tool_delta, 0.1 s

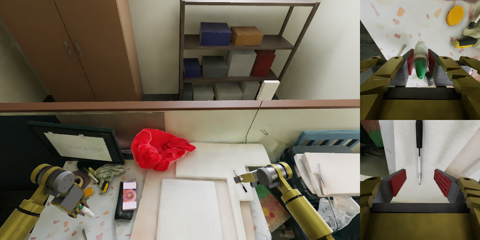R 354 902 435, -12 92 36, -95 0 -31, 58. L -433 870 256, 0 100 -1, 28 1 96, 24. Base. Camera 983, 1 72 70, 100 -2 0

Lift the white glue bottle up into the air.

R499500498500500500502 L496501491500500500495 B500500500
